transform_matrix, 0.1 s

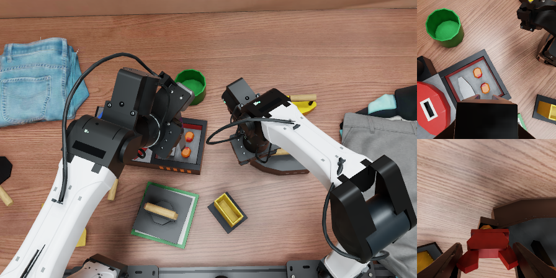R 282 -77 80, -1 -1 -100, 32 -95 1, 43. L 294 96 240, 41 -35 -84, -62 -78 2, 21. Camera 25 31 893, 34 -1 -94, -3 -100 0
right matrix: 0.947 0.320 -0.012 0.282 0.320 -0.947 -0.013 -0.077 -0.015 0.009 -1.000 0.080; gripper: 0.043
left matrix: 0.664 -0.625 0.412 0.294 -0.518 -0.781 -0.349 0.096 0.539 0.018 -0.842 0.240; gripper: 0.021

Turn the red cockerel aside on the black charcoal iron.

right matrix: 0.650 0.760 -0.004 0.282 0.760 -0.650 -0.018 -0.077 -0.016 0.008 -1.000 0.081; gripper: 0.039
left matrix: 0.663 -0.625 0.412 0.294 -0.519 -0.780 -0.349 0.096 0.540 0.018 -0.841 0.240; gripper: 0.019
